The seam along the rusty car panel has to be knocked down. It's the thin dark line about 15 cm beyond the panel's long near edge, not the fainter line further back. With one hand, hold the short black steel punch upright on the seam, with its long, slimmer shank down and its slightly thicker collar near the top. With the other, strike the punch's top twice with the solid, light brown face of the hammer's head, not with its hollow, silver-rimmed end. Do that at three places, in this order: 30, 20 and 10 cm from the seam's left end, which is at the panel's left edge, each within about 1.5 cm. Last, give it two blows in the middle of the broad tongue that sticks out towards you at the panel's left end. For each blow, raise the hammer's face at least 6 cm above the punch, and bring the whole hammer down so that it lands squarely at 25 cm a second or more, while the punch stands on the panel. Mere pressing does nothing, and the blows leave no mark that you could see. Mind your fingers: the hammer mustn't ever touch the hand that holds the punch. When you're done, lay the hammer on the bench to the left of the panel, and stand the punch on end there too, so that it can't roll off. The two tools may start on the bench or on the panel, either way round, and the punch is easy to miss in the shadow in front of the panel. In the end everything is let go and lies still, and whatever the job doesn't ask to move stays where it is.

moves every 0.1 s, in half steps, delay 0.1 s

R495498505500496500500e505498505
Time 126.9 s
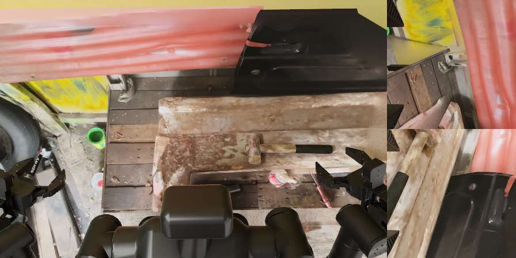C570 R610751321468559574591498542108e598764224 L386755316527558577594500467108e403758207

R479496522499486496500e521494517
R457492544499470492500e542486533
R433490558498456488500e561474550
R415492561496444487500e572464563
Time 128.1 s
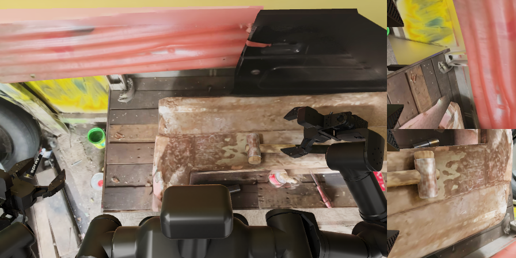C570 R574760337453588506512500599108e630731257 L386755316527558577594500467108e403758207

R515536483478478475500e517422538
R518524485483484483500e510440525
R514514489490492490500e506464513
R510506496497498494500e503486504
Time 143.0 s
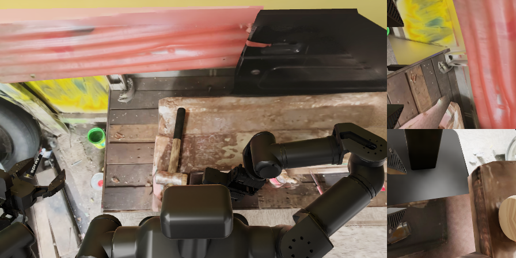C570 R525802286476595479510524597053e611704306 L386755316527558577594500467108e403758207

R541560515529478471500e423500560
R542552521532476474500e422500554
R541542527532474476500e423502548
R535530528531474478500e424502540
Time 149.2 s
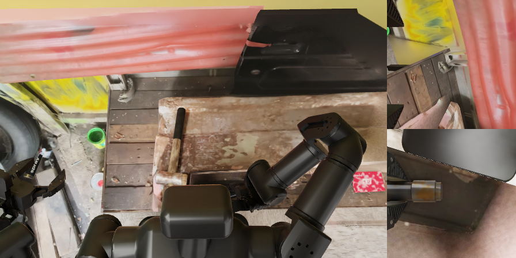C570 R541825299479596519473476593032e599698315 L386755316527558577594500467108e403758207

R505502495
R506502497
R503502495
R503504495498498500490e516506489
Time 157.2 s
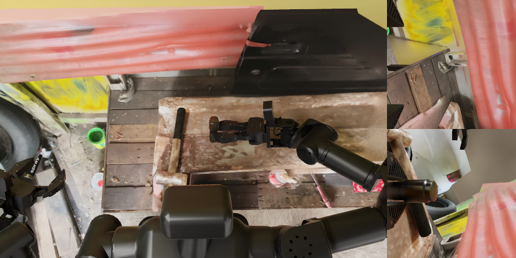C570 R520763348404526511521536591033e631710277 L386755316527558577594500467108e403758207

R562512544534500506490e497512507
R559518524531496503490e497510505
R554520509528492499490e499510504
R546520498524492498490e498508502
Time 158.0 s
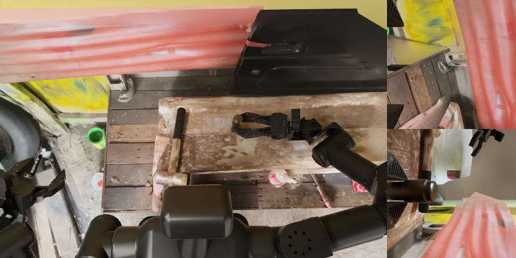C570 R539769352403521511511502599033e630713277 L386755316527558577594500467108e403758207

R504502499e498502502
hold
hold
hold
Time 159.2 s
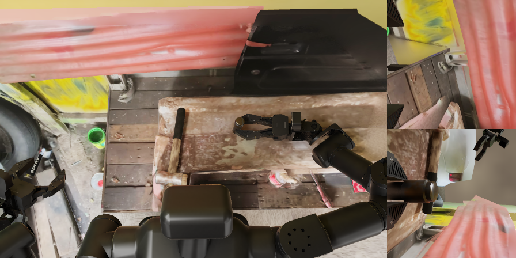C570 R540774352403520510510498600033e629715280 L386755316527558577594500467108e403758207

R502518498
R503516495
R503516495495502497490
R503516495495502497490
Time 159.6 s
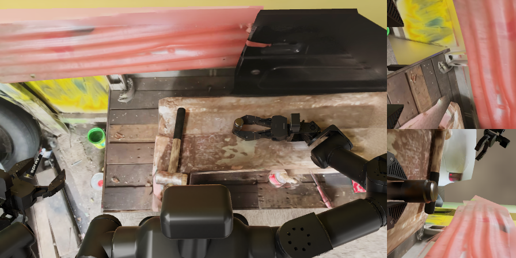C570 R539774352402519510510498599033e628716282 L386755316527558577594500467108e403758207

R505516493
R505516493
R505516493
R505516493
R505516493 L500498502e498498500
R505514493 L503494506500506502500e490494502
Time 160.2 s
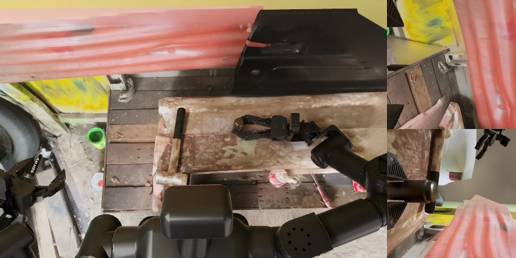C570 R539774352402520511510498599033e628716282 L386755316527558577594500467108e402758207

R505514493 L504490513501512506500e479486506
R505516493 L507486519502516510500e467480510
R503516493 L514482524500522512500e458472513
R503514493 L519478529500528512500e447464521
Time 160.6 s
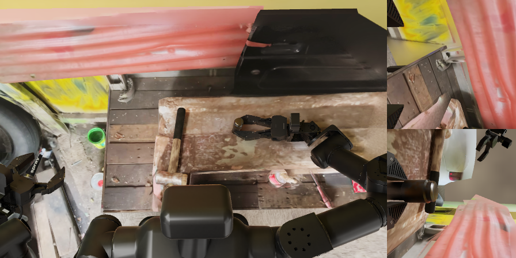C570 R539774352403520511510498599033e628716282 L388751320532559574590506457108e396754210

R505514493 L524476534500534514500e442456526
R505516493 L529476538501538516500e437448533
R503516493 L537476540499542516500e434442542
R503514493 L546478541497544519500e434436552
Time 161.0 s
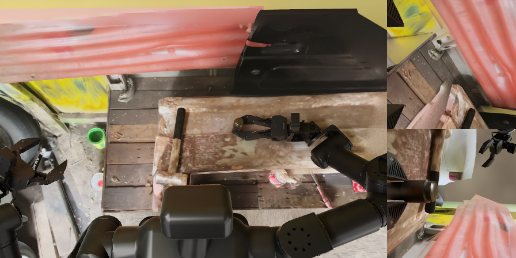C570 R539774352403520511511498599033e628716282 L394746327543563565574517434108e385744216

R505514493 L552480542497548519500e437430560
R505516493 L560484540497552519500e441424569
R505516493 L565490537495554519500e448422578
R503514493 L573494534495556517500e456420589
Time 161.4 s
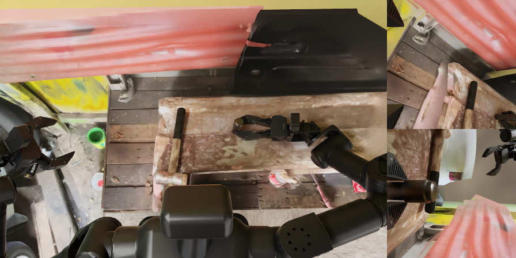C570 R539774352403520511511498599033e628716282 L406741336554571546542525413108e373729230

R503514493 L576498531493558517500e466418597
R505516493 L580506527493560517500e476420608
R505516493 L585512522493562517500e489422613
R503514493 L586518514491560516500e504428617
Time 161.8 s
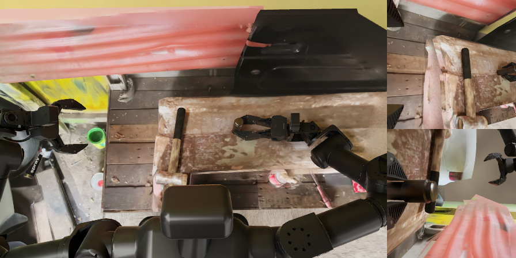C570 R539774352403520511511498599033e628716282 L423741341559579518497524403108e368713251

R503514493 L587520509491560516500e517434621
R505516493 L586524505490562514500e532440624
R505516493 L585528500490562514500e544444624
R503514493 L583530496490560512500e555454620
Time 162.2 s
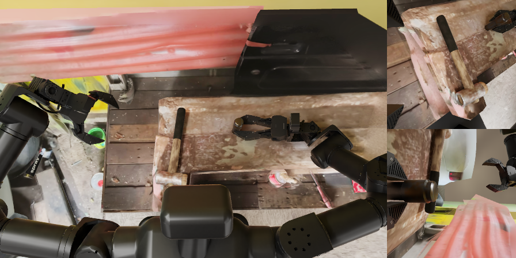C570 R539774352403520511511498599033e628716282 L441745342551585488453516413108e374701276

R503514493 L582534492490560512500e566464614
R505516493 L577538489492558510500e576472609
R505516493 L576538483492556510500e582480600
R505514493 L570540480492554510500e589488590
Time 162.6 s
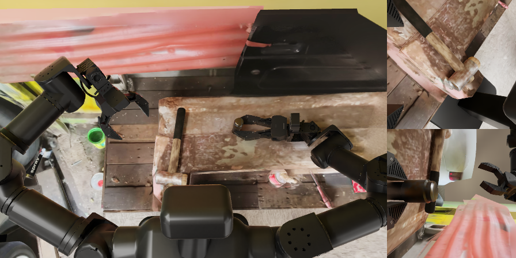C570 R539774352403520511511498599033e628716282 L458752339534587465420507441108e388694298

R503514493 L569538478493552505500e593494581
R503516493 L563538479493550505500e593500569
R505516493 L557536478495546505500e592506561
R505514493 L557534476494544503500e588508550
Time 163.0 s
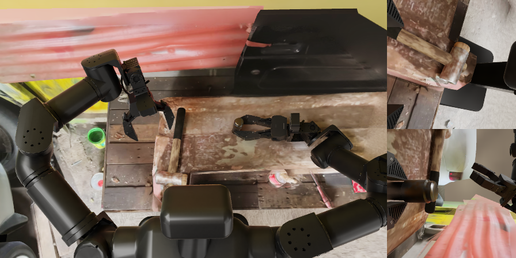C570 R539774352403520511511498599033e628716282 L471759334515586452404502474108e406693312

R503514493 L549530477494540503500e582510541
R503516493 L545528478496536503500e576512531
R505516493 L537524481496530501500e565510523
R505514493 L531520482496526501500e556510519
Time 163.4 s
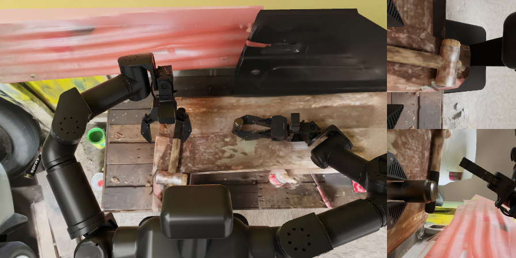C570 R539774352403520511511498599033e628716282 L481764330501585447400501500108e421695320

R503514493 L524518486498520500500e543510513
R503516493 L518512489498514500500e530506507
R505516493 L509508494500508500500e519504505
R505514493 L504504499e506502501
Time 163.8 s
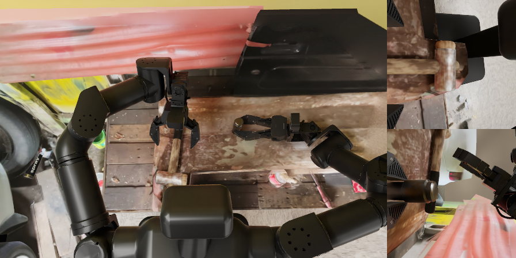C570 R539774352403520511511498599033e628716282 L485766327495585447401501511108e428696322

R503514493
R503516493
R505516493
R505514493
R503514493
R503516493
R505516493
R505514493
R503514493 L495528483e492508499
R503516493 L489582449498498500500e475524498
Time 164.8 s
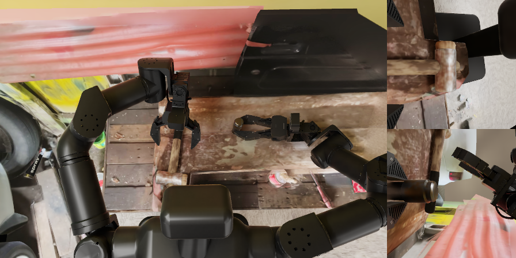C570 R539774352403520511511498599033e628716282 L485768327495585448401501512108e428697322

R505516493 L485594434e471530497
R505514493 L487552458e484518499
R503514493 L496510487
R503516493
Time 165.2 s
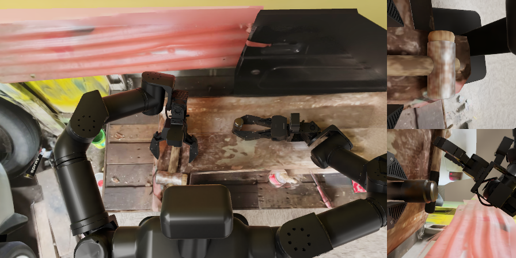C570 R539774352403520511511498599033e628716282 L483780319495584446401501511108e425700322

R505516493
R505514493
R503514493
R503516493
R505516493
R505514493
R503514493 L500500500500502500460
R503516493 L500500500500502500460
R505516493 L500500500500500500460
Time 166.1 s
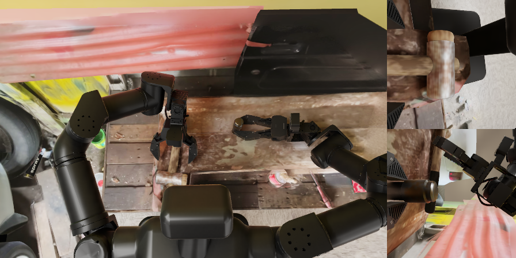C570 R539774352403520511511498599033e628716282 L483780319495584446401501511087e425700322

R505514493 L500500500500500500460
R503514493 L500500500500500500460
R503516493 L500500500500500500460
R505516493 L500500500500500500460
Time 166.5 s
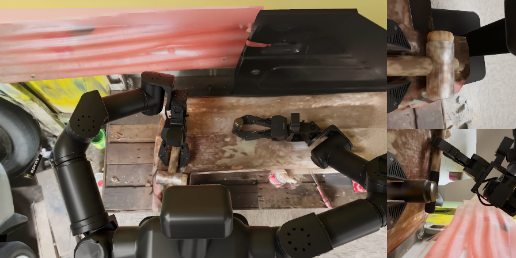C570 R539774352403520511511498599033e628716282 L483780319495584446401501511036e425700322

R505514493 L500504500500500502464
R503514493 L500504500500500502470
R503516493 L500504498500500502470
R505516493 L500504498500500500470
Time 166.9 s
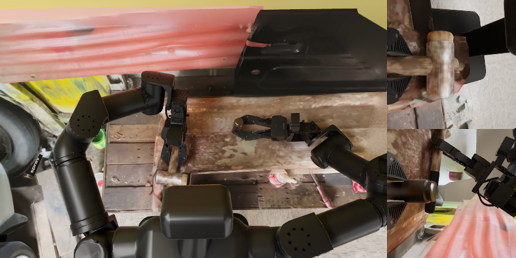C570 R539774352403520511511498599033e628716282 L483779319495584446401501511031e424698321

R505514493 L500458500
R503514493 L500410500
R503516493 L519400466
R505516493 L537420431
R505514493 L526454441502464524490e497408470
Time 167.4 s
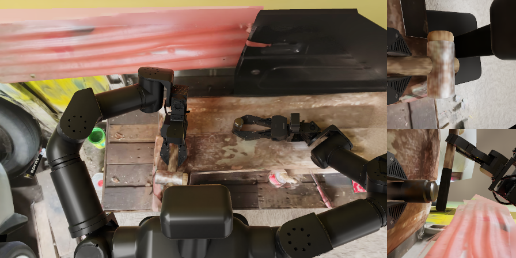C570 R539774352403520511511498599033e628716282 L486765312494584446401500510031e423688318

R503514493 L509478480507424550490e499400462
R503516493 L492494503509408561490
R505516493 L493494497506408560490
R505514493 L496494499509410561490
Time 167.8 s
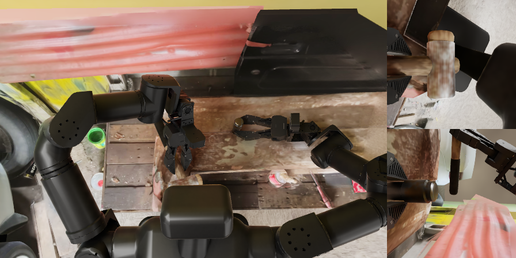C570 R539774352403520511511498599033e628716282 L487763310496584445421464450031e425672312

R503514493 L494494499509410561490
R503516493 L496492499506410560490e549456477
R505516493 L496492501506410560490e551474487
R505514493 L504492501504450534490
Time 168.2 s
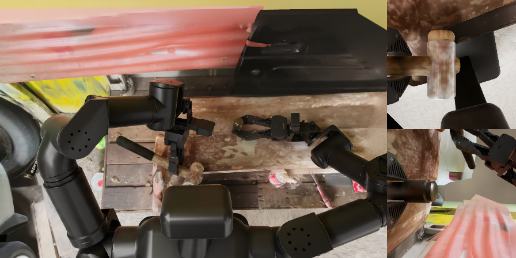C570 R539774352403520511511498599033e628716282 L486763309495584446491445417031e433661307

R503514493 L507490503503490508490
R503516493 L507494503
R505516493 L506494499
R505514493 L506494497
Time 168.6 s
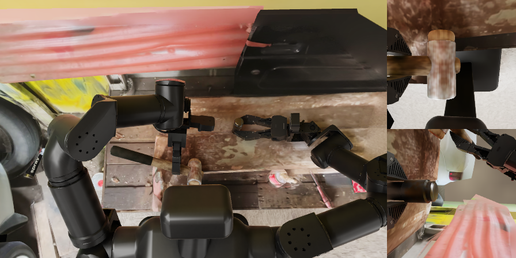C570 R539774352403520511511498599033e628716282 L486763310494584447497447415031e437660306

R503514493 L506494497
R503516493 L504494499
R505516493 L502496500
R505514493
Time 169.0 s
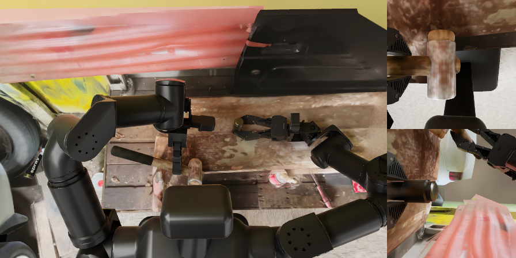C570 R539774352403520511511498599033e628716282 L487763310494584447497447416031e437660306

R503514493
R503516493
R505516493 L508498501498496498490e501504504
R505514493 L529492501491486495490e500514510
R503514493 L556486505484474489490e502526522
R503516493 L581476510477464484490e501540530
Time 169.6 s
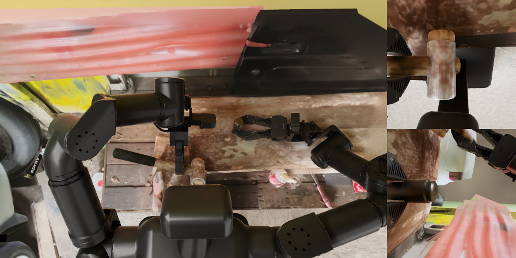C570 R539774352403520511511498599033e628716282 L493761309503581441503441419031e437663309

R505516493 L598464518470456479490e500552536
R505514493 L614448525461452474490e501562540
R503514493 L616434537452448472490e503570540
R503516493 L614420549448448468490e503576538
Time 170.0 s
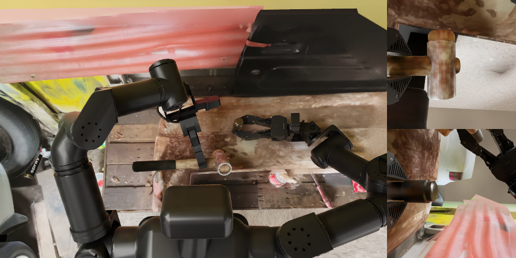C570 R539774352403520511511498599033e628716282 L514750313538559429515420442031e437674315

R505516493 L600412564446450467490e502578534
R505514493 L584404577445452465490e501578528
R503514493 L563406584447456464490e500574522
R503516493 L541414586452462468490e501568518
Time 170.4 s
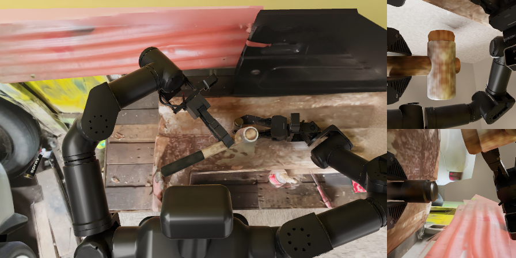C570 R539774352403520511511498599033e628716282 L532731327571518432507402482031e437688321

R505516493 L521430577461470472490e502558512
R505514493 L509446563470478477490e501544508
R503514493 L503468540481488485490e503528504
R503516493 L503486516493496493490e502512502
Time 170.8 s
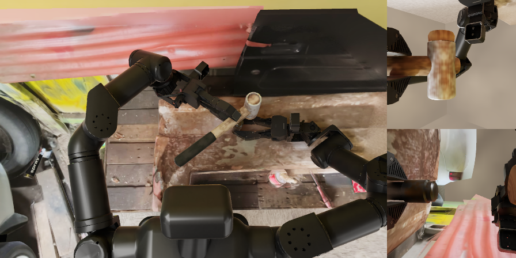C570 R539774352403520511511498599033e628716282 L534720340583493444494400503031e437697323

R505516493 L506492499
R505514493 L505494495
R503514493 L505494495
R503516493 L504494497
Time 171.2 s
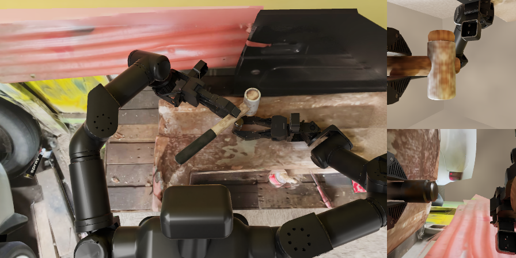C570 R539774352403520511511498599033e628716282 L534720341583492444493400504031e437698323

R505516493 L504494497
R505514493 L504496497
R503514493
R503516493
R505516493
R505514493
R503514493 L494544503501498504490e492518501
R503516493 L481642505506494511490e478558504
